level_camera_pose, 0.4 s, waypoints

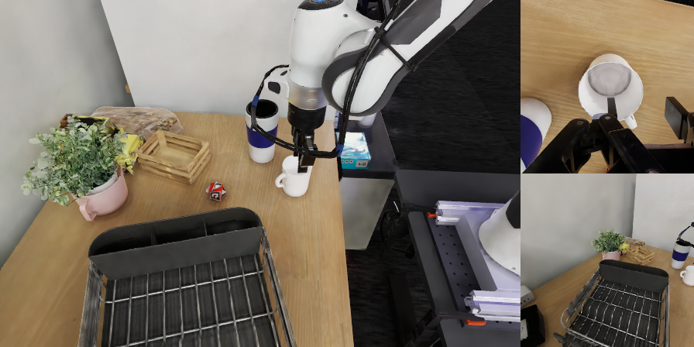R 91 539 560, -1 100 -1, 11 0 -99, 50. Camera 662, 0 72 69, 100 0 0
R523635390499600499511500401050

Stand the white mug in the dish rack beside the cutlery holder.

R523650389500600499511500401050
